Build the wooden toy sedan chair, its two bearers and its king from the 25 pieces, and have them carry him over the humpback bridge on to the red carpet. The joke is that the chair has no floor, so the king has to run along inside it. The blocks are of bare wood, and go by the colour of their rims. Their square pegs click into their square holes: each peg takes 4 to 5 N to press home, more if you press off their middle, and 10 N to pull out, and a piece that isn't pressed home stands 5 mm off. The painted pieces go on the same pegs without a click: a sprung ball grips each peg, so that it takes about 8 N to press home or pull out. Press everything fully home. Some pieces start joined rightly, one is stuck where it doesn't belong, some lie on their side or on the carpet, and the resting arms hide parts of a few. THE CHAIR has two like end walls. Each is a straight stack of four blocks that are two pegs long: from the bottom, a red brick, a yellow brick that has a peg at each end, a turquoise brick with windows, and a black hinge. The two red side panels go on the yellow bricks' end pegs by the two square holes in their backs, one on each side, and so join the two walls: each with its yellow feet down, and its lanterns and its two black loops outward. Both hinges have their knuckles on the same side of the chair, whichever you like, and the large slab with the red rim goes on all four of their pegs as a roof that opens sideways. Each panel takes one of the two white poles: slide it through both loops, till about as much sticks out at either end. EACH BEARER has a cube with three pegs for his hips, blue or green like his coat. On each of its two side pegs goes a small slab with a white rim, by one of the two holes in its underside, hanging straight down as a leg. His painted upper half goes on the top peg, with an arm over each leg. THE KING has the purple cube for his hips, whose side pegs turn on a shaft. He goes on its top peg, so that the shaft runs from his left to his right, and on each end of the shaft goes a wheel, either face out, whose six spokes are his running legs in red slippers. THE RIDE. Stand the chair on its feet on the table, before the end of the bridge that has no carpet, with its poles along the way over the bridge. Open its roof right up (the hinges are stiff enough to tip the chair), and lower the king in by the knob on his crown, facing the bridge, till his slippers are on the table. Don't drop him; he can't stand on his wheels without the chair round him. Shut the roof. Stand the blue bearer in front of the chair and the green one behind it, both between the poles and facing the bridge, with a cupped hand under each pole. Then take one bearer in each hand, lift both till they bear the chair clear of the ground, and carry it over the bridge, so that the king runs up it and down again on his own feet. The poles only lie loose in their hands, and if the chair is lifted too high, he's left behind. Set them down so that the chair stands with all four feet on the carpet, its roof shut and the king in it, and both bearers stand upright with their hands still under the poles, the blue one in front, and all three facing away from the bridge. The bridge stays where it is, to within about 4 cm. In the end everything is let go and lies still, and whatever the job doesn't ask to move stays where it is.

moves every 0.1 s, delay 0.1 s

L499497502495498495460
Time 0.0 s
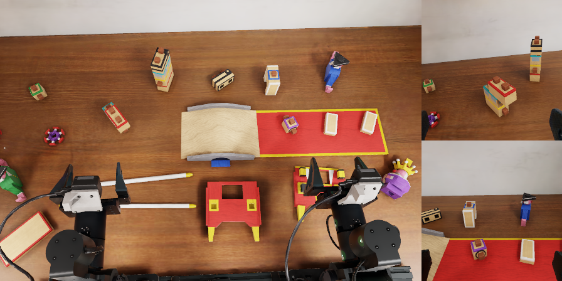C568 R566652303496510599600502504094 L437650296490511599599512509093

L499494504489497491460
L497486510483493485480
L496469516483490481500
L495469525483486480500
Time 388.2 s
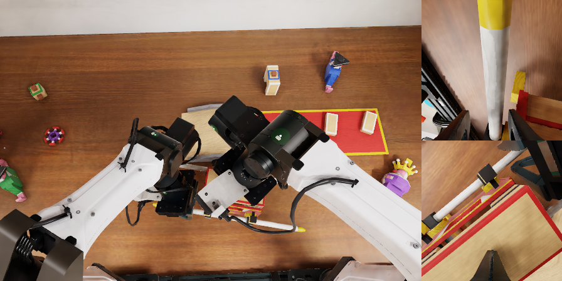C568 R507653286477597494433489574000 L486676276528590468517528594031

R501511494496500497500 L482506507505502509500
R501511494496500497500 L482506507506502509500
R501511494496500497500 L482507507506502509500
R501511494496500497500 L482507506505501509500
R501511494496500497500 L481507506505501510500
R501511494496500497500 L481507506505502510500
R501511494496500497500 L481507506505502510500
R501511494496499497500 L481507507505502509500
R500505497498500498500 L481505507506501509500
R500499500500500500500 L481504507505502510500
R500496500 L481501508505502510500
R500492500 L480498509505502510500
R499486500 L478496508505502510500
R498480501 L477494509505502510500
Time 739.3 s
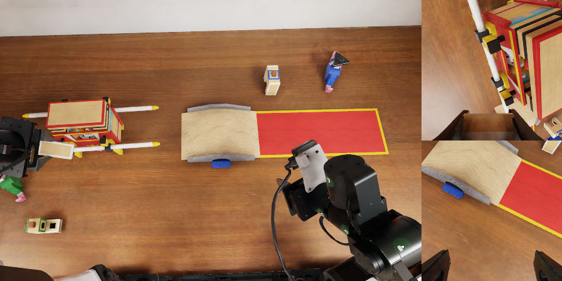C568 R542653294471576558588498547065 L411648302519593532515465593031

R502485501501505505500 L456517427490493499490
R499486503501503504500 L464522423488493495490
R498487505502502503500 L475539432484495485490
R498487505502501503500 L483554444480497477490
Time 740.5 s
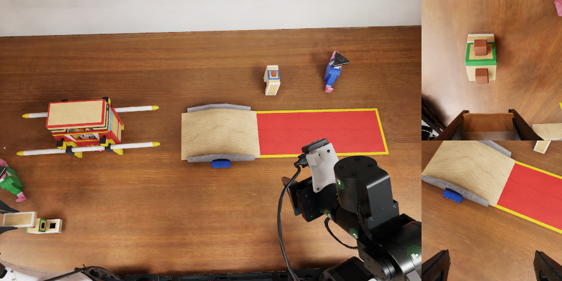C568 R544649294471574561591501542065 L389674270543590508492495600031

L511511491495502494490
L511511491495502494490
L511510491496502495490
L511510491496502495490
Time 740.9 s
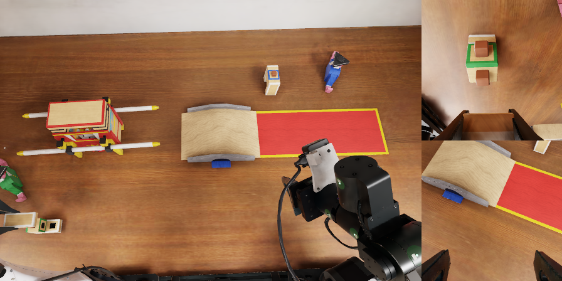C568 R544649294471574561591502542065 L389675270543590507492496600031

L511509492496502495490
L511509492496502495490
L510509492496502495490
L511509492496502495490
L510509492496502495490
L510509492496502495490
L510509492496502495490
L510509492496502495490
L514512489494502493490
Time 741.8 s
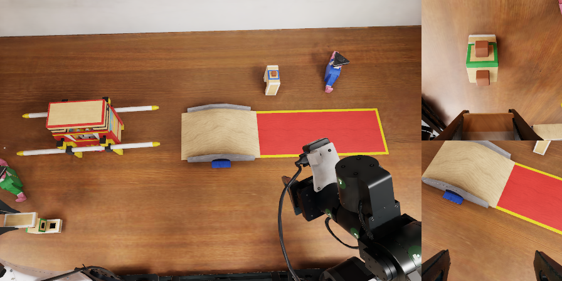C568 R544649294470574561591502542065 L389675270544590507493496600031

L517514487493503492490
L513510490495502494490
L509505493497502496490
L502500499499501499490
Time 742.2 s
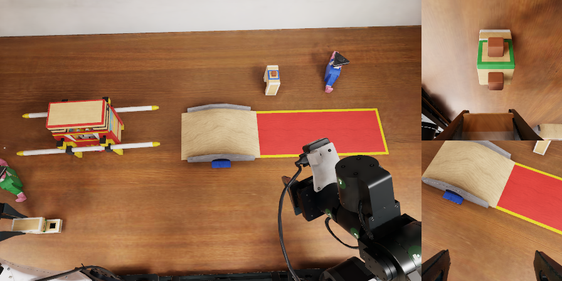C568 R544649294470574561591502542065 L392678267548588502494501600031

L498497502501500501490
L498497502
L499497502
L499497502
L499497502
L499497502
L499497502
L498497502
L498497502
L498497502
L499497502
L499497502
L499497501
L499497501
L499497501
L499497501
L499497501
L500498501
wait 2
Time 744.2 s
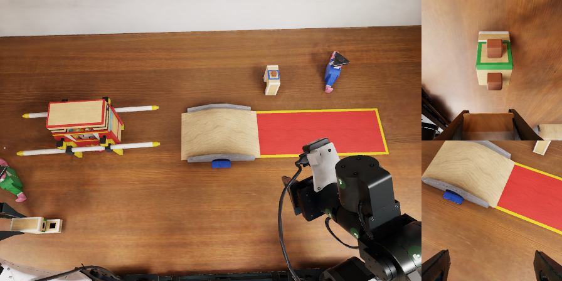C568 R544649294470574561591502542065 L391678268548588503494500600031

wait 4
L501501502
L502504504500501501490
L502507504
L501510502
L501509499
L503510498
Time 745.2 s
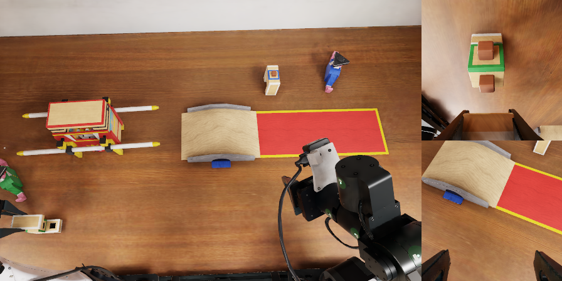C568 R544649294470574561591502542065 L391678269546589503496499600031

L504511497
L505512497
L505512497
L505512497
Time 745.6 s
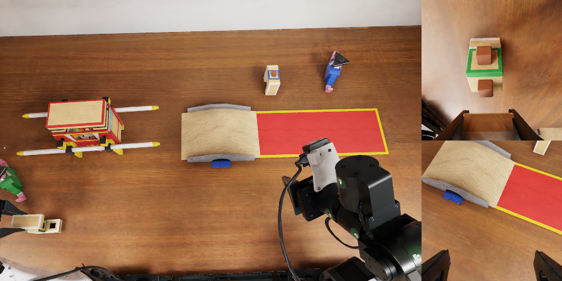C568 R544649294470574561591502542065 L390679269545589503496498600031

L505512497
L506512496498499497490
L506511496498499497490
L506510496498499497490
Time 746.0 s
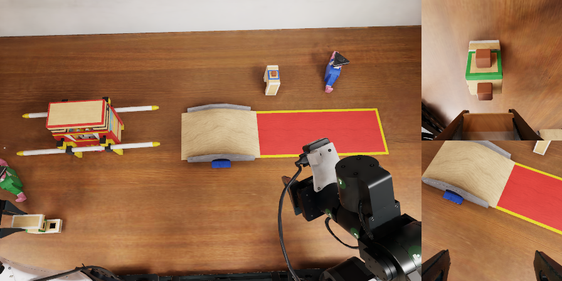C568 R544649294470574561591502542065 L390679269545589504496498600031

L506510497498499497490
L505510497498499497490
L505510497498499497490
L505510497498499497490
L505510497498499497490
L505510497498499497490
L505509497498499497490
L504507497
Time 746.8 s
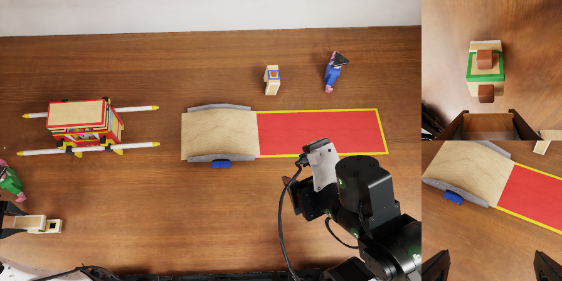C568 R544649294470574561591502542065 L391681269546589503495499600031

L502504498
L501503499
L501503499
L501503499
L501503499
L501502499
L501502499
L501502499
L501502499
L501502499
hold
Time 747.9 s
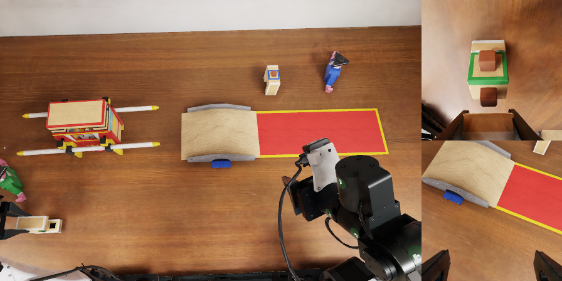C568 R544649294470574561591502542065 L392682269547588503495500600031

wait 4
L499502500
L499504499
L499504499
L500504499
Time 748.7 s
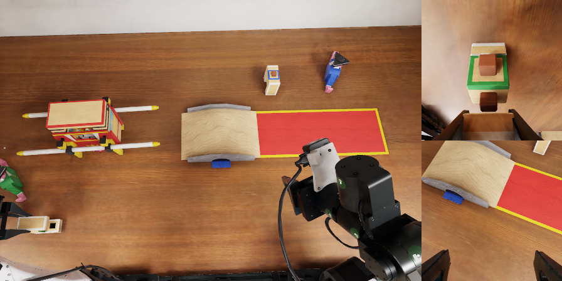C568 R544649294470574561591502542065 L392683269547588502495500600031

hold
hold
hold
hold
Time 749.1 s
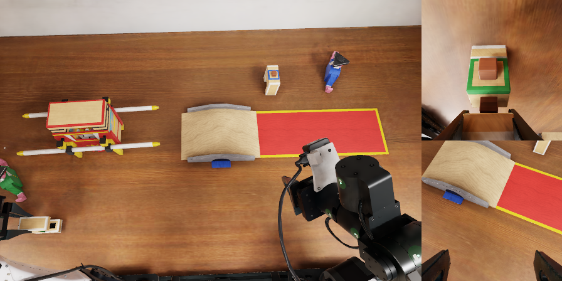C568 R544649294470574561591502542065 L392684269547588502495500600031

hold
hold
hold
hold
L500501499
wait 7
L499500500
L498501499501500499490
L498501500
L498500500
L498499500
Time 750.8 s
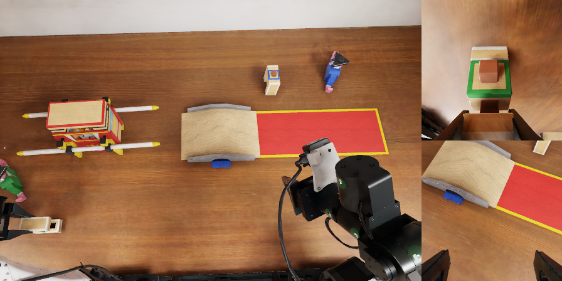C568 R544649294470574561591502542065 L392684269548588502495500600031

L498499500
L498498500
L498498500
L498498500
L498498500
L498498500
L498499500
L498499500
L498499500
L498499501
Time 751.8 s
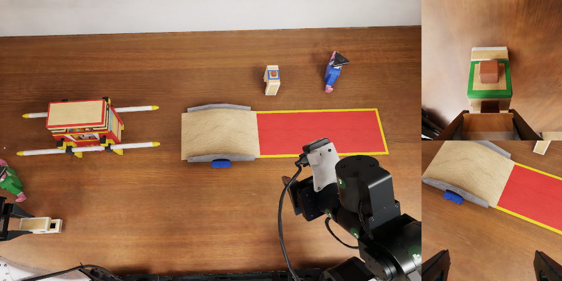C568 R544649294470574561591502542065 L392685268548588503495500600030

L498499501
L498499501
L498499501
L498499501
L498499501
L497499501
L497499501
L497499501
L497499501
L497499501
L498499501
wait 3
L500500500
L500501500
hold
L500502500
L500503500
L500503500
L500504500
L500505500
L500504500
L500504500
L500504500
L500504500
L500504500
L501504500
L501504499
L501504499
L501504499
L501504499
L501504499
L501503499
L501503499
L502503499499499499490
L502502499
L502503499500500500490
L501504498500502500490
L501506497499501501490
L501507496498499501490
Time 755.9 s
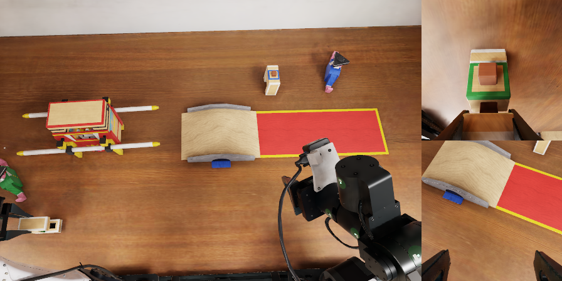C568 R544649294470574561591502542065 L391684269548588504495499600030

L501508494498500501490
L502510493497501500490
L502510495
L502510496498501500490
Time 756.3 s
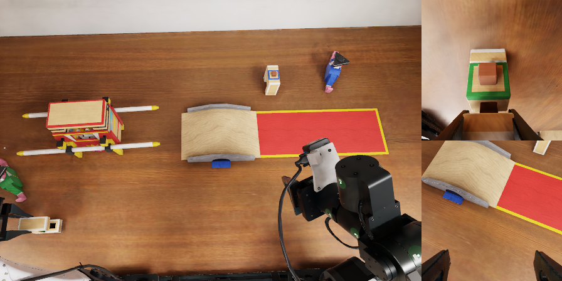C568 R544649294470574561591502542065 L391684269548587504494498600030

L501508498
L501505500499500500490
L500506499
L500506499
L500506499
L500506499
L500506499
L500506499
L500506499
L500506499
L500506499
L500506499
L500506499
L500506499
L500506499
L500498499
L500491499
L499482499
L498474500
L498471500
L498471500
L498480500500500503490
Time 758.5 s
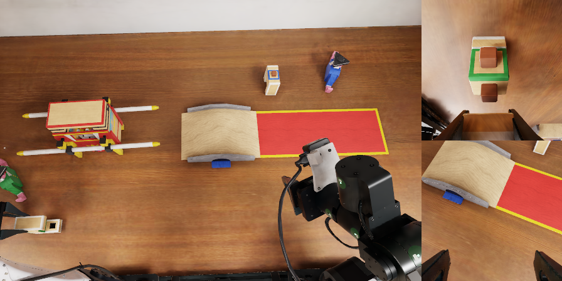C568 R544649294470574561591502542065 L391680269551586503494500600030

L498487500501500504490
L499491500501501504490
L499493500501501504490
L499493500501500504490
L500492500500500504490
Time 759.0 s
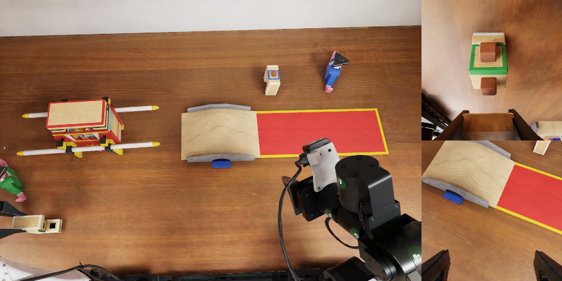C568 R544649294470574561591502542065 L391679269551586503494500600030

L501492499500500503490
L501492499
L501492499
L501492499
L501492499
L501492499500501503490
L501493499
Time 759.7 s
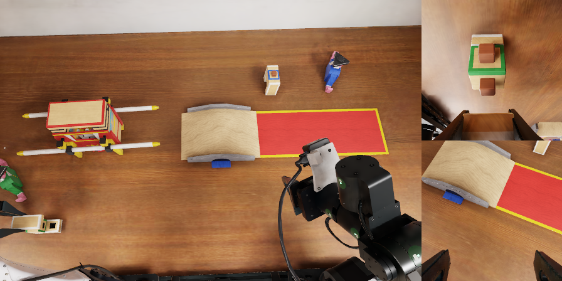C568 R544649294470574561591502542065 L391678269549587504494499600030

L502496499
L503498499
L503498499
L503498499
L503498499
L503498499
L503498499
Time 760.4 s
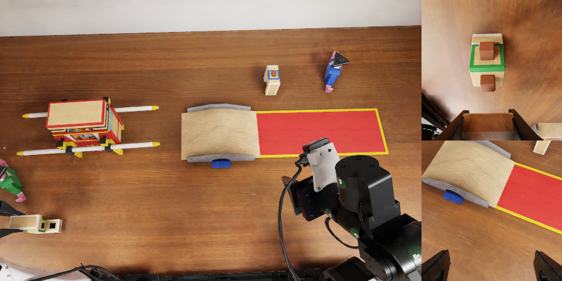C568 R544649294470574561591502542065 L390677269548588504494499600030

L503499499
L503500499
L502500499
L502500499
L502500499
L502500500
L502500500
L502500499
L502500499
L502500499
L503503499
L505506499499500501490
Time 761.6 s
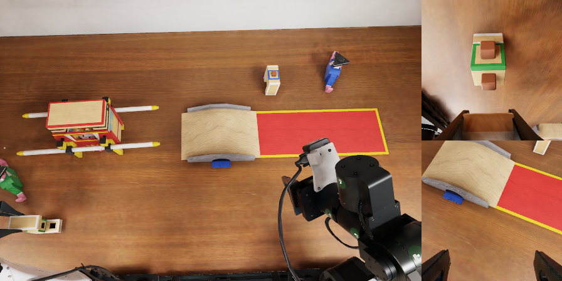C568 R544649294470574561591502542065 L390677269547588504495499600030

L504508500
L500509501
L499507502
L499507502
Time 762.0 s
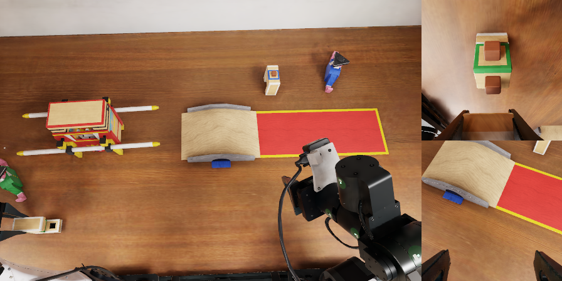C568 R544649294470574561591502542065 L392679268547588503495500600030

L499508502
L499508502
L500508502
L500508502
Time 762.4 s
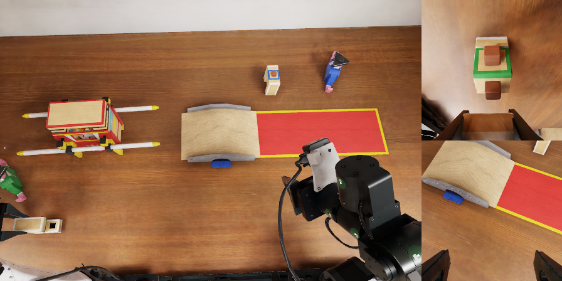C568 R544649294470574561591502542065 L391680268546589503494499600030

L500508502
L500507502
L500507502
L500506502
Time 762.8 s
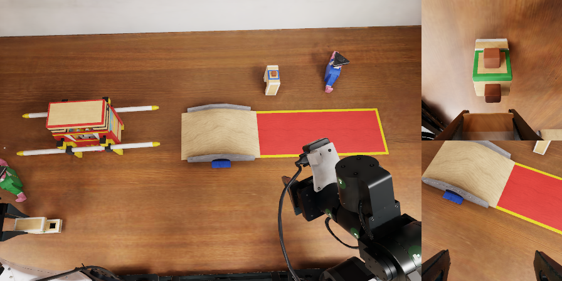C568 R544649294470574561591502542065 L391681268546589503494499600030

L500506501
L500506502
L500506502
L500506502
L500506502
L500506502
L501505501
L501505500
L501505500
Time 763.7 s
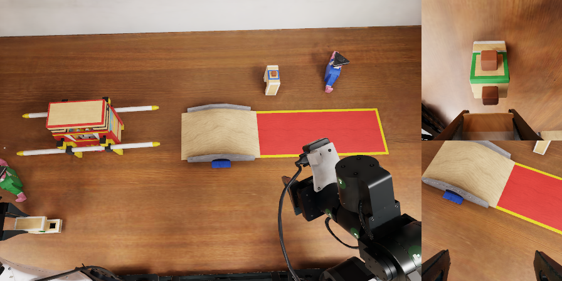C568 R544649294470574561591502542065 L391681268545589503495499600030

L501504500
L501504500
L501504500
L501504500
L501504500
L501503500
L500502500
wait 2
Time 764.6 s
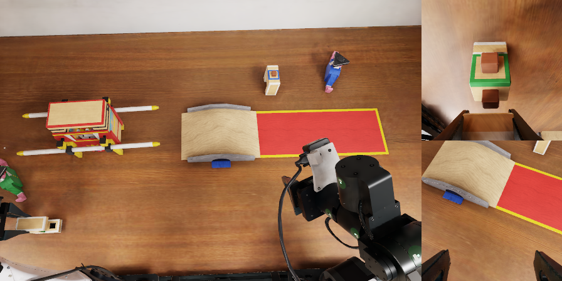C568 R544649294470574561591502542065 L391682268546589503495500600030

hold
L499502500
L499504500
L499504500
L500504500
L501503500
hold
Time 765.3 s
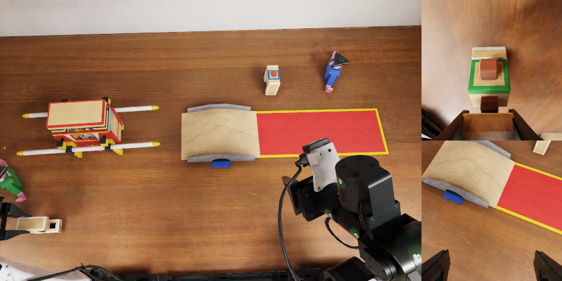C568 R544649294470574561591502542065 L391683269546589503495500600030

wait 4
L500501500500500499490
L500502500
L499503500
L499503500
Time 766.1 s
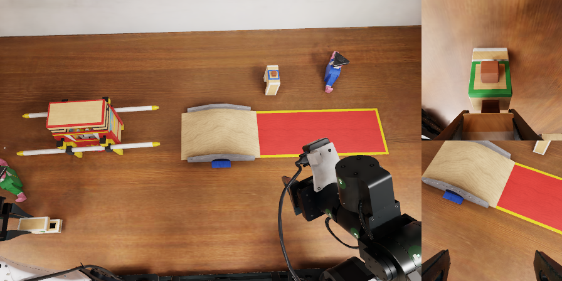C568 R544649294470574561591502542065 L391684268547588502495500600030

L499503500
L499503500
L500504500
L500505500
L500505500
L500505499
L500505499
L500505500
L500505499
L500505499
L500505500
L500505500
L500505500
L500505500
L500505499
L500505499
L500505499
L501503500500500498490
L501502501500499498490
L500503502501500499490
L498505502501502500490
L498506502500501500490
L497508501499499500490
L498509500499501500490
L499510498498502500490
L499510500499501500490
L499510501
L499508501500500499490
L500506500
L499506500
L499506500
L499506500
L499506500
L499506500
L499506500
L499506500
L499506500
L499506500
L499506500
L499506500
L499506500
L499506500
L499499500
L499491500
L498482500
L497474501501500500490
L493471503
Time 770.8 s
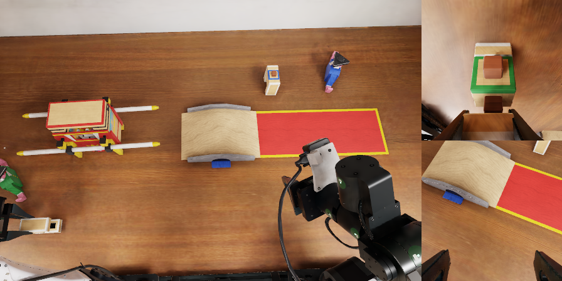C568 R544649294470574561591502542065 L393683268550587501494502600030

L492470504503500503490
L492478504503500504490
L492486504504500505490
L493490504504500505490
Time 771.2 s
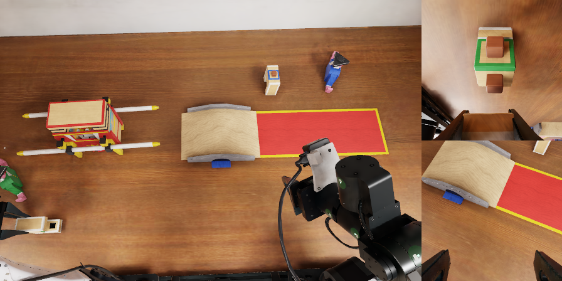C568 R544649294470574561591502542065 L393679268552586500494503600030

L493492504504500505490
L493491503503500505490
L495491503503500504490
L496490502503500504490
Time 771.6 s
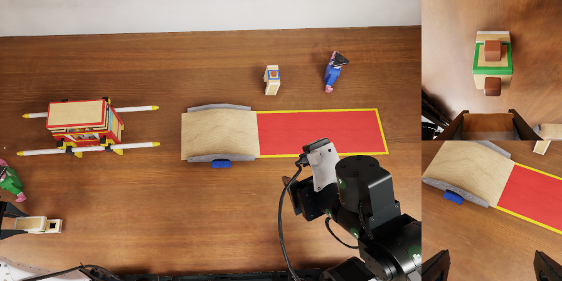C568 R544649294470574561591502542065 L392680268551586501494502600030

L496490502503500504490
L496490502503500504490
L496490502503500503490
L496490502503500503490
L496490502503500503490
L496490503503500503490
L496490503503500503490
L496490503503500503490
L496490502503500503490
L496490502503500503490
L497491503502500503490
L497492503502501503490
L497492502502500503490
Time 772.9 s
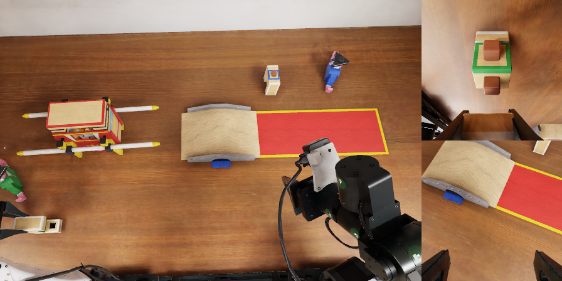C568 R544649294470574561591502542065 L392679268550587501494502600030

L497492502502500503490
L497492502502500502490
L497493502
L497493502
L497493502
L497493502
L497493502
L497494502
L497494502
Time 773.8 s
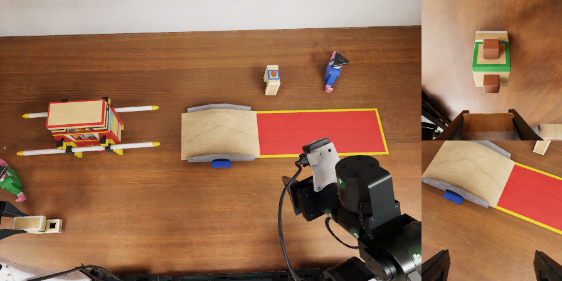C568 R544649294470574561591502542065 L392678268549587502494501600030

L498496502
L499497501
L499498501
L499498501
L499498501
L499498501
L500498501
L500498501
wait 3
L500502500500500501490
L500505499
L500508499
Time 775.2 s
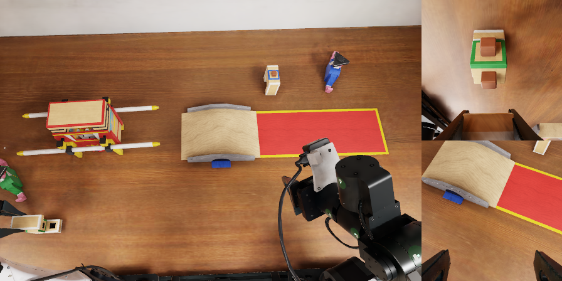C568 R544649294470574561591502542065 L391677269548588503495500600030

L501512499
L503513498
L505513497
L506513496
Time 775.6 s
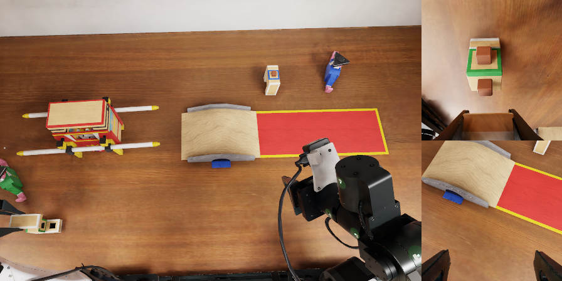C568 R544649294470574561591502542065 L390678269545589504495498600030

L506513496
L507513496
L507513496498500498490
L507512496498500498490
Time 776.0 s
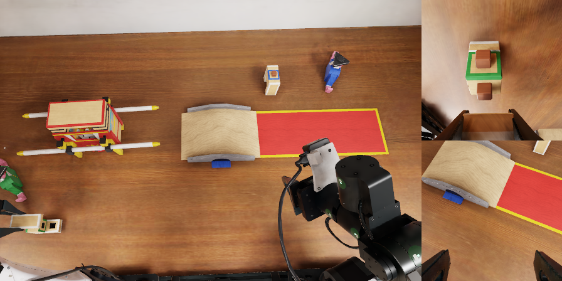C568 R544649294470574561591502542065 L390679270545589504495498600030

L507511495498500497490
L506509495498499497490
L506509496498500497490
L507509496498500497490
L507509496498500497490
L506509496498500497490
L506509496498500497490
L506509496498500497490
L507509496498500497490
L506509496498500497490
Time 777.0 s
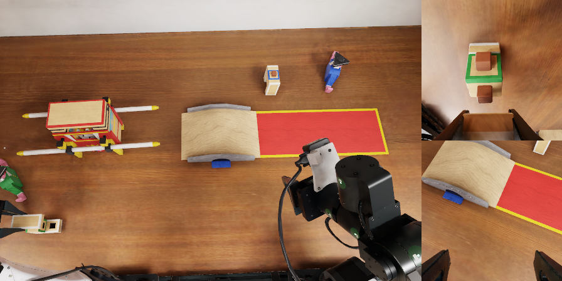C568 R544649294470574561591502542065 L390680269545589504495498600030

L505508497
L504508497
L504508497
L504508497
L505508497
L505508497
L504507497
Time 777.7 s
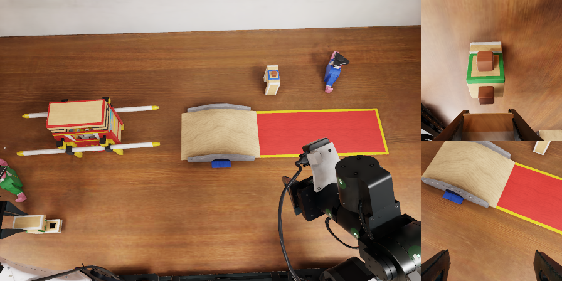C568 R544649294470574561591502542065 L391681269545589504495498600030

L503506498
L503506498
L503506498
L503506498
L503506498
L502505498
L502504498
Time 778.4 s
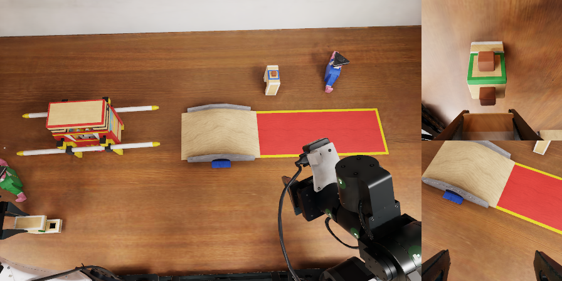C568 R544649294470574561591502542065 L391681269546589504495499600030

L501504498
L501503499
L501503499
L501503499
L501503499
L501503499
L501503499
L501502499
hold
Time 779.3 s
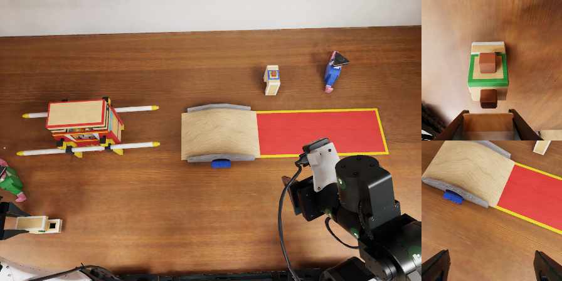C568 R544649294470574561591502542065 L391682269547588503495499600030

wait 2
L499502499
L499504499
L499505499
L500504499
L500502499
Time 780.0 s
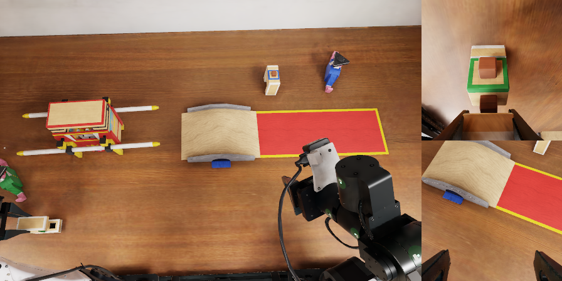C568 R544649294470574561591502542065 L391683269547588503495499600030

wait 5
L500501499
L500502498
L499502499
hold
